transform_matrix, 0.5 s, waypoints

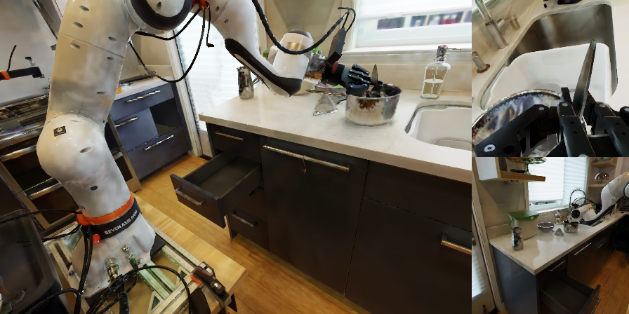R 723 -403 144, 35 -88 -32, -91 -24 -33, 13. Camera -94 -567 377, 61 61 -51, 65 -75 -14
matrix: -0.217 -0.912 0.348 0.723 -0.406 -0.239 -0.882 -0.403 0.888 -0.333 -0.319 0.144; gripper: 0.013

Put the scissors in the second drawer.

matrix: -0.216 -0.912 0.349 0.719 -0.409 -0.240 -0.881 -0.398 0.887 -0.332 -0.321 0.184; gripper: 0.000
